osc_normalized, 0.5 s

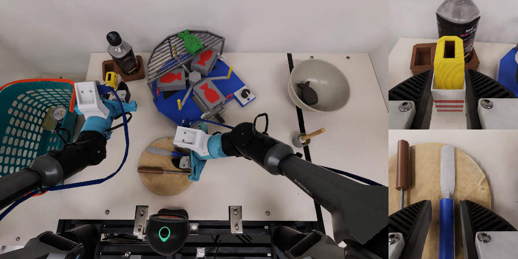R 239 28 31, 1 68 -73, 98 -17 -14, 31. L 433 221 96, 93 2 -38, 4 -100 4, 30. Camera 145 -25 588, 30 0 -95, 1 -100 0

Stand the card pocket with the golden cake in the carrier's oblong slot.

[0.038, -0.162, 0.339, -0.010, -0.033, -0.249, 0.29, 0.076, 0.046, -0.008, -0.284, 0.070, 0.209, 0.48]
